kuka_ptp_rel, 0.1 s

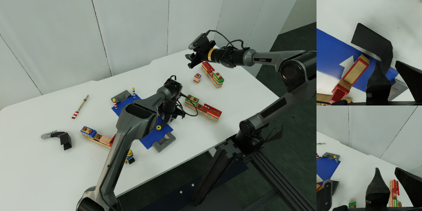R joints 1 77 -42 -40 -7 16, 409 -290 268, 89 9 -44, 25 -92 31, 45. L joints -57 143 -115 7 64 -11, 287 -97 31, 9 3 -100, -75 -65 -9, 45. Camera -179 207 804, 55 -30 -78, -48 -88 0

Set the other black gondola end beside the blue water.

R: GRIP(45.9)
L: PTP_REL {A1 1.06, A2 -1.87, A3 0.60, A4 -0.03, A5 0.37, A6 -0.37}
L: GRIP(58.5)
